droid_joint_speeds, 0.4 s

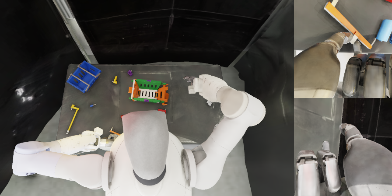R joints 137 -28 -85 96 58 -19 -16, 516 -272 160, 41 65 -64, 11 66 74, 42, tips -52 -68 200, -48 -120 200, -25 -77 96, -5 -80 91, 13 -87 82. L joints 85 -79 -55 116 124 -31 -26, 177 193 28, 58 -45 -68, -48 -86 16, 9, tips -40 86 191, -41 104 192, -25 77 98, -4 79 93, 14 85 83. Camera 47 2 1210, 32 -1 -95, -3 -100 0

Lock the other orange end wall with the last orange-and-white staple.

[0.00, 0.00, 0.00, 0.00, 0.00, 0.00, 0.00, 0.53, 0.000, 0.000, 0.000, 0.000, 0.000, 0.000, 0.000, 0.000, 0.000, 0.000, 0.000, 0.000, 0.000, 0.000, 0.000, 0.13, -0.23, 0.02, 0.15, -0.01, -0.17, 0.15, 1.00, 0.000, 0.000, 0.000, 0.000, 0.000, 0.000, 0.000, 0.000, 0.000, 0.000, 0.000, 0.000, 0.000, 0.000, 0.000]
